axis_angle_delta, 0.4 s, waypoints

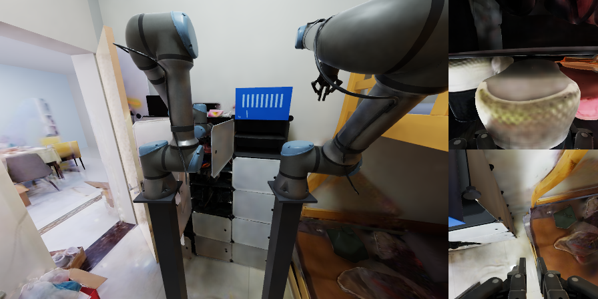R 224 -518 427, 31 -13 -94, -37 -93 0, 16. L 518 77 230, 97 -24 -6, 24 97 0, 67. Camera -562 6 387, 95 0 -30, 0 -100 0

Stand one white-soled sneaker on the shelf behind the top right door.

right rotation: -0.56 0.02 -0.83 0.1; gripper: 1.6
left position: -12.1 2.4 8.1; rotation: 0.23 0.97 -0.07 19.9; gripper: 2.8
